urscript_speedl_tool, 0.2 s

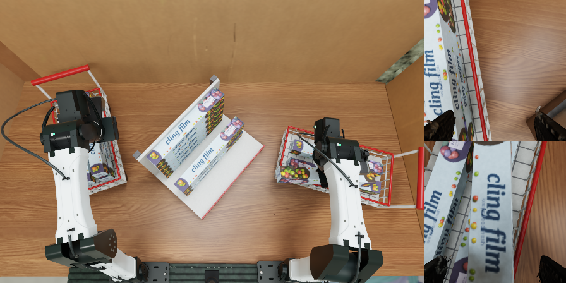R 381 787 162, 51 86 -5, -2 -5 -100, 64. L -330 728 283, -7 91 41, 99 1 15, 62. Camera 988, 0 95 32, 100 0 0

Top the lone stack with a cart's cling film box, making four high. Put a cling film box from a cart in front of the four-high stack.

speedl(in_tool([0.000, 0.000, 0.000, 0.00, 0.00, 0.00]), a=5) # right
rq_move(90) # right
speedl(in_tool([0.012, -0.072, 0.056, 0.04, -0.06, -0.11]), a=5) # left
rq_move(94) # left
